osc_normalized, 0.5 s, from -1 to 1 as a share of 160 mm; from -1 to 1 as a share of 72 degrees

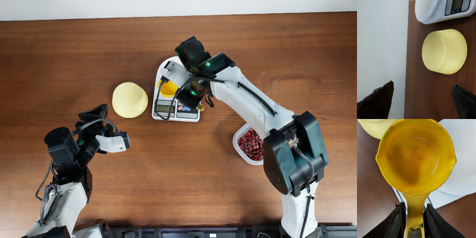R 396 23 106, 17 28 -94, 85 -53 0, 18. L 329 247 124, 86 -29 -42, -46 -8 -88, 72. Camera 41 31 905, 34 2 -94, -1 -100 -2

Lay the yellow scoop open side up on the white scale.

[0.489, 0.117, -0.151, 0.007, -0.008, -0.179, 0.76, 0.000, 0.000, 0.000, 0.000, 0.000, 0.000, -0.55]
